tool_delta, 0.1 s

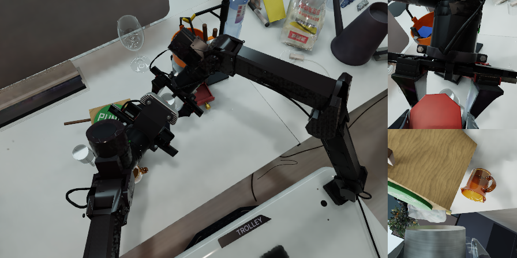R -91 591 290, -66 64 -39, 72 39 -57, 46. L -80 523 257, 35 40 85, 78 37 -50, 45. Camera 771, 0 93 37, 100 -1 0

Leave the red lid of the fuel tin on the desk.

R502500500500500501487 L500501500500500500488
